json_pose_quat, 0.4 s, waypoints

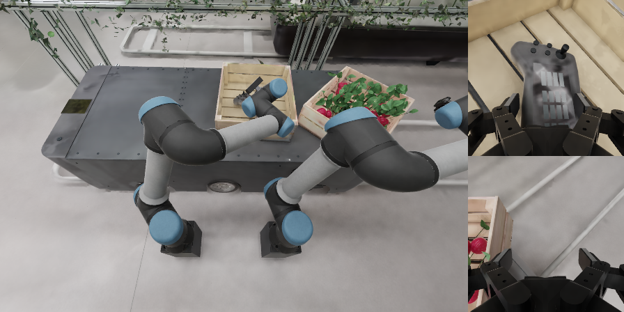R 405 -884 236, 39 -39 -84, -70 -71 1, 85. L 643 -99 61, 53 29 -80, 71 -67 22, 68. Camera -151 9 832, 51 -2 -86, 0 -100 2
{"right": {"position": [0.405, -0.884, 0.236], "rotation": [0.110, 0.888, -0.361, 0.264], "gripper": 0.085}, "left": {"position": [0.643, -0.099, 0.061], "rotation": [0.019, -0.857, -0.407, -0.316], "gripper": 0.068}}

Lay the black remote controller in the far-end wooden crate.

{"right": {"position": [0.404, -0.885, 0.235], "rotation": [0.107, 0.889, -0.361, 0.260]}, "left": {"position": [0.643, -0.100, 0.051], "rotation": [0.021, -0.857, -0.407, -0.316], "gripper": 0.028}}
